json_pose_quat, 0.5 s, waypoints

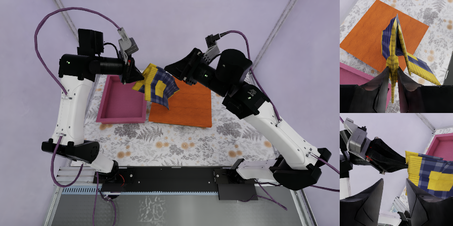R 271 13 481, 67 74 -1, 47 -44 -76, 35. L 321 134 396, 37 -83 -43, -91 -41 2, 12. Camera -116 14 846, 51 1 -86, 1 -100 -1
{"right": {"position": [0.271, 0.013, 0.481], "rotation": [0.529, -0.712, 0.010, -0.462], "gripper": 0.035}, "left": {"position": [0.321, 0.134, 0.396], "rotation": [0.296, 0.713, -0.453, 0.446], "gripper": 0.012}}

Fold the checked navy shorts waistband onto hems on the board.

{"right": {"position": [0.227, -0.044, 0.479], "rotation": [0.495, -0.725, -0.009, -0.478], "gripper": 0.036}, "left": {"position": [0.319, 0.134, 0.398], "rotation": [0.299, 0.710, -0.443, 0.458], "gripper": 0.000}}
